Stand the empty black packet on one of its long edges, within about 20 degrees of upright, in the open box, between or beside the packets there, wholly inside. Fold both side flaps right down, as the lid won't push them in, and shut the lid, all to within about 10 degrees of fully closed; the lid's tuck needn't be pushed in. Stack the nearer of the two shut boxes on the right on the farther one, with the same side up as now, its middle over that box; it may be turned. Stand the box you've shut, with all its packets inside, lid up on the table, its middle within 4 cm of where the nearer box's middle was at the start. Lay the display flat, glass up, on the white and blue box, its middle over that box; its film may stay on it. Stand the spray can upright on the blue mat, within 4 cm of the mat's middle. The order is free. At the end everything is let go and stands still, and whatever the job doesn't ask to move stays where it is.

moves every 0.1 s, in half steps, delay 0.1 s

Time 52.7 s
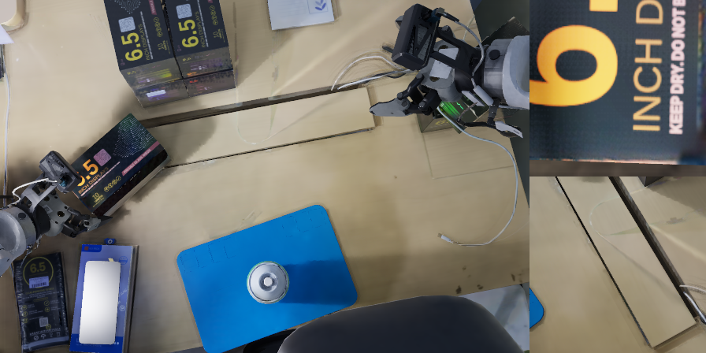C578 R542691330421556525531501595120e639634253 L423775302548571551572501431115e401679211

hold
hold
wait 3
L511484504500506498490
L523470506500510498490
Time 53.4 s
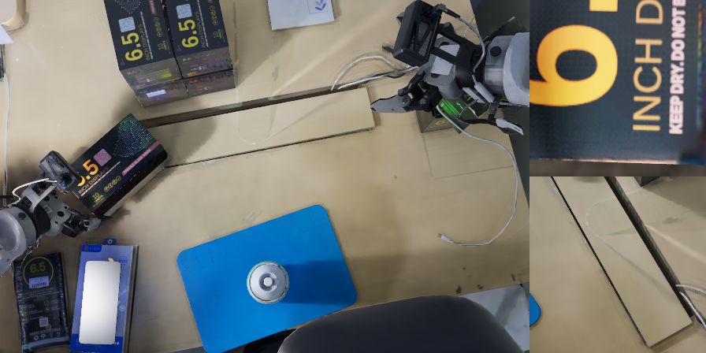C578 R542691330422557526532501595120e639634253 L423775302549571551571501430115e402679212

L552474516500522500490
L571484523502534500490
L586490530502538498490
L582492530502536500490
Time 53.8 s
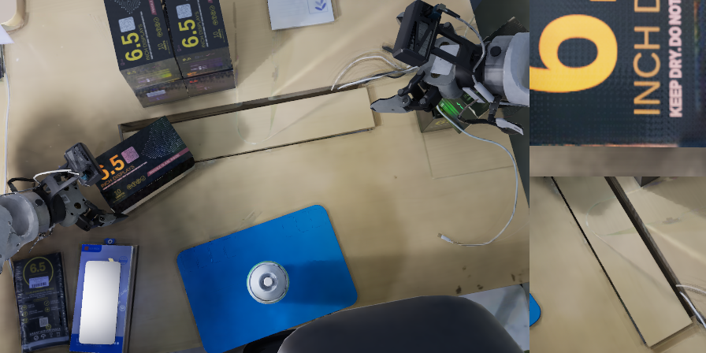C578 R542691330422557526532501595120e639634253 L436772304558571540556500417112e404680217

L580492531502534500490
L584492532502534498490
L587494533502536498490
L589494533502536500490
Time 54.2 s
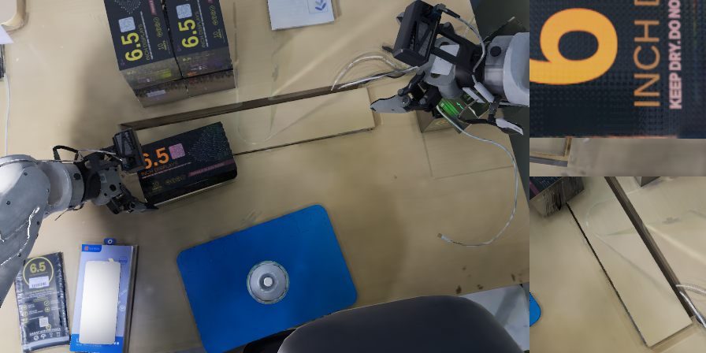C578 R542691330422557526532501595120e639634253 L453771309567571523532500405110e412684230

L591494533502536500490
L593494536500536498490e589490592
L594496532500530500490e594486585
L589498527501526504490
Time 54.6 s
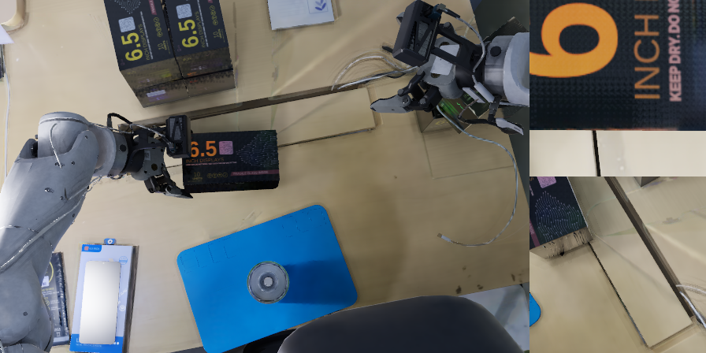C578 R542691330422557526532501595120e639634253 L473771315572570505506500400109e427685246

L592500517502518502490
L595498512502512502490
L599496502
L600496498
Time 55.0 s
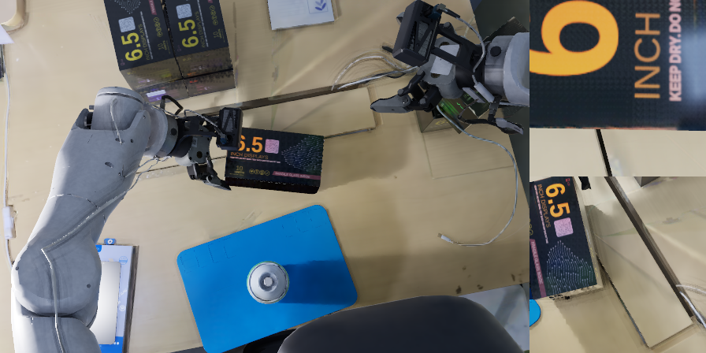C578 R542691330422557526532501595120e639634253 L493771317570572496494501400108e441685255

L603494493501498496490
L606492489499496496490
L605492485499492496490e515496507
L605492485501492496490e517494509
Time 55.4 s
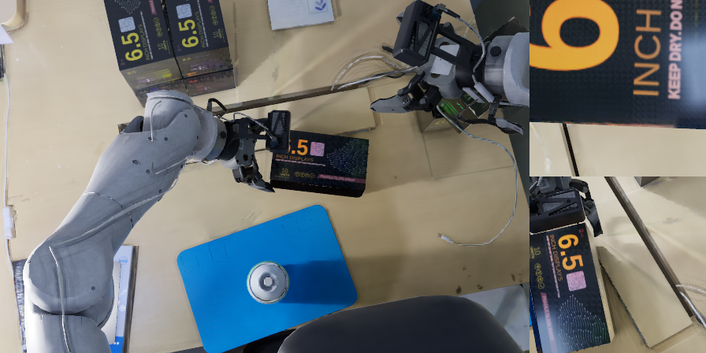C578 R542691330422557526532501595120e639634253 L513771316570571498497501400107e445686256

L597496480500494500490
L601496482500492498490
L605492481499492496490
L605492481499492496490
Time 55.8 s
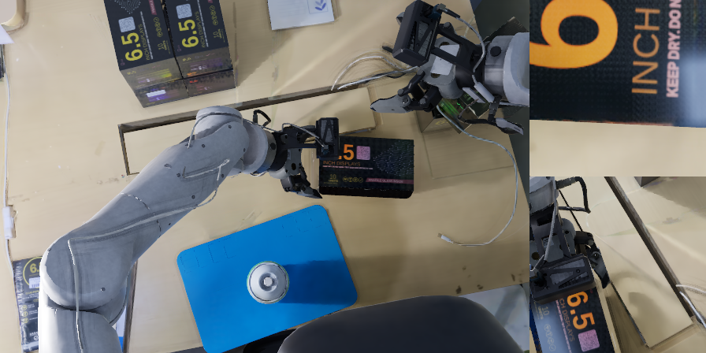C578 R542691330422557526532501595120e639634253 L533772313570572503503501400106e450686257

L603492483500490498490
L603494481500490498490
L605492481499492496490
L605494481499492496490
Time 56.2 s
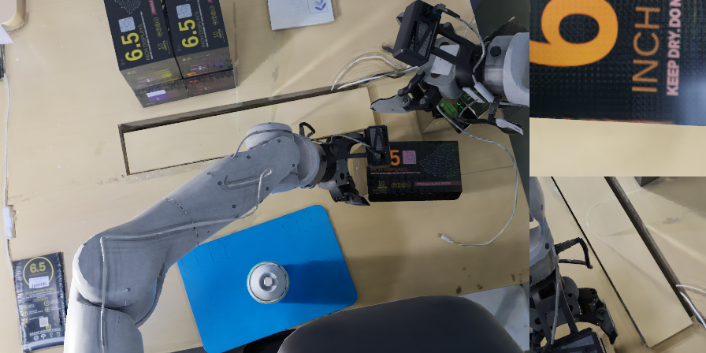C578 R542691330422557526532501595120e639634253 L554771309569572508511501401106e459689257

L602494487500490498490
L601496484498490498490e572526483
L599496484498490498490e577524478
L598496486498490498490
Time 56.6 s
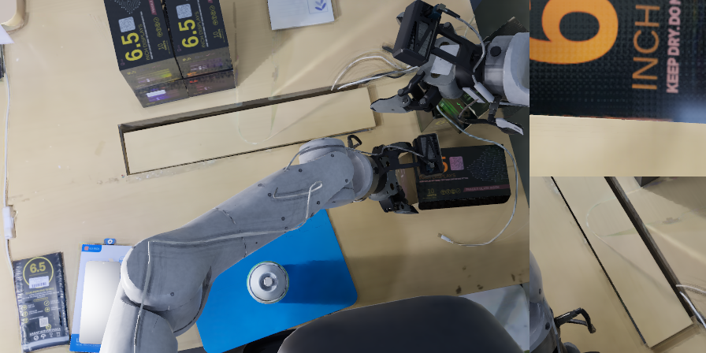C578 R542691330422557526532501595120e639634253 L575771305569571513517501401106e474693255

L579498490
L560502493
L526512501
L506518503
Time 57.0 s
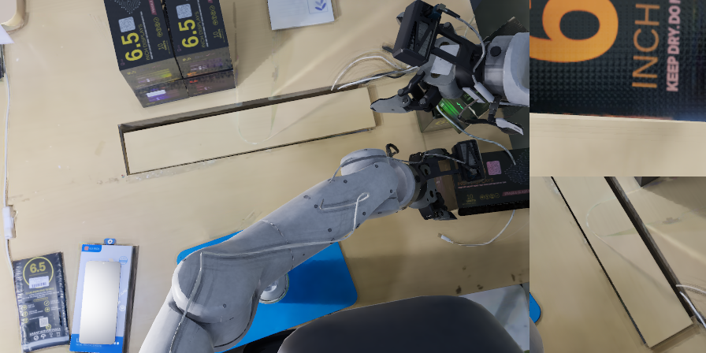C578 R542691330422557526532501595120e638634253 L590771303569571514520501402105e488694252

L495514505
L497506506
L497502504
L497502504
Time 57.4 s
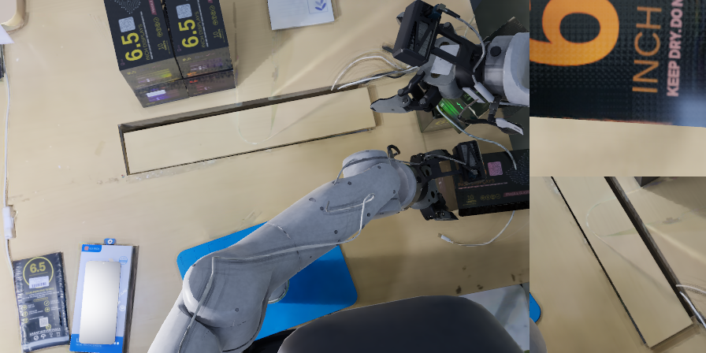C578 R542691330422557526532501595120e638634253 L590773303569571514520500402105e491694250

hold
L497502504
hold
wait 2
L498500502500498500516
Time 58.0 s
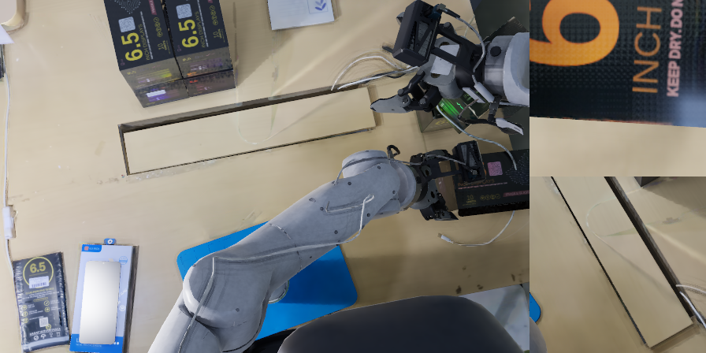C578 R542691330422557526532501595120e638634253 L590773303569571514520500402105e491694250

L500500502500498500516
L500500500500500500513
hold
hold
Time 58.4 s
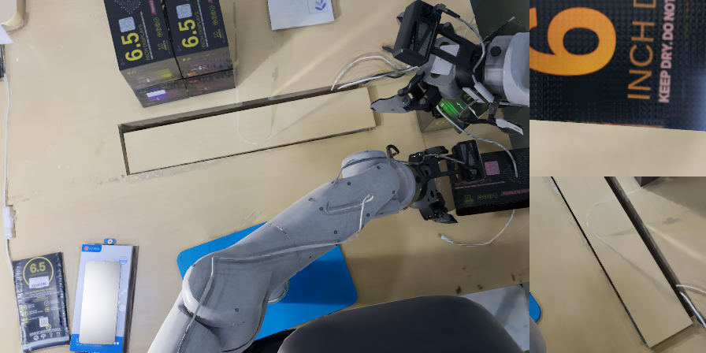C578 R542691330422557526532501595120e638634253 L590773303569571515521501402120e490694251

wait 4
L482480497
L465462493
L460430499493510515500
L465408500489520528500
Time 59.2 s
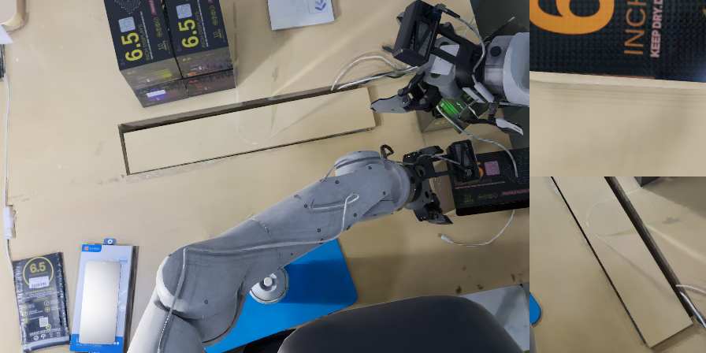C578 R542691330422557526532501595120e638634253 L585769302567573513519500402120e481693254

L469384504498510510500
L456388498505496493500
L447422488507488483500e384514499
L458442486508486477500e396530481
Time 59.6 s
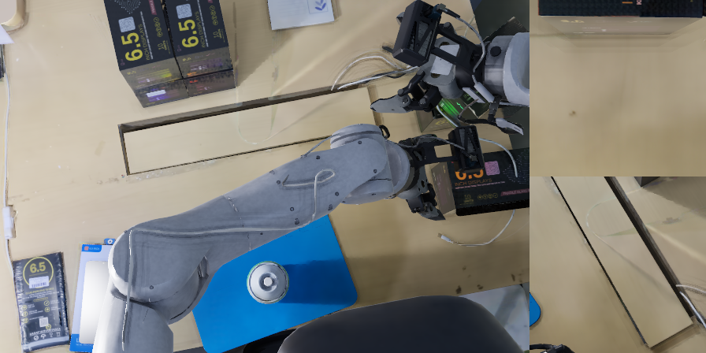C578 R542691330422557526532501595120e638634253 L577748302564576511517500401120e469686259

L477476483503494486500
L491494492
hold
hold
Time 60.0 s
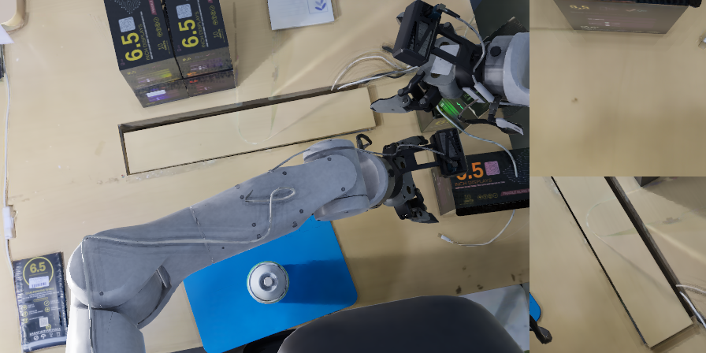C578 R542691330422557526532501595120e638634253 L573743300569571515521501402120e458689257

hold
hold
hold
hold
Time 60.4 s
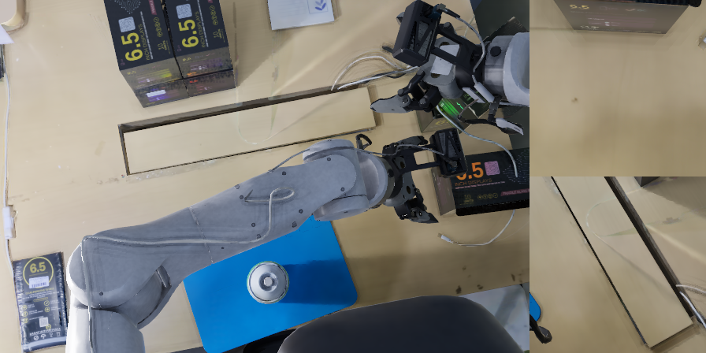C578 R542691330422557526532501595120e638634253 L572743300569571515521501402120e458689257

hold
hold
hold
hold
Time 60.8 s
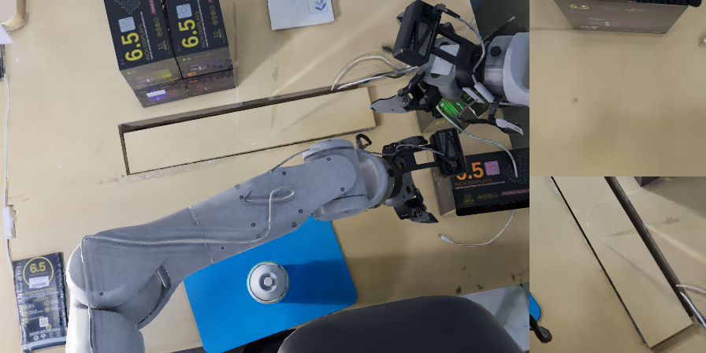C578 R542691330422557526532501595120e638634253 L572743300569571515521501402120e458689257

hold
hold
hold
hold
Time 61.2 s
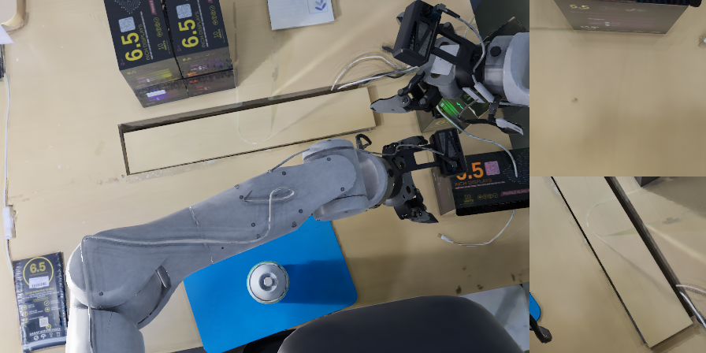C578 R542691330422557526532501595120e638634253 L572743300569571515521501402120e458689257

done
